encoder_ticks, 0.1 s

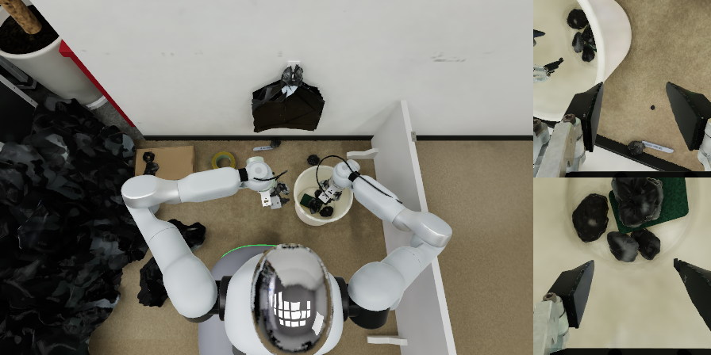R joints -14 42 -45 86 -30 9 -67, 433 -238 167, 2 5 -100, 68 73 5, 69. L joints -12 -54 61 -110 18 -4 65, 376 -14 347, 6 -30 -95, -17 94 -31, 55. Camera 36 40 1557, 33 0 -95, 1 -100 0
1888,2525,1538,3021,1710,2145,1290,69,1909,1431,2737,794,2251,2003,2788,55

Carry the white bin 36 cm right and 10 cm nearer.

1898,2465,1589,3135,1742,2128,1242,69,1909,1431,2737,794,2251,2003,2788,55
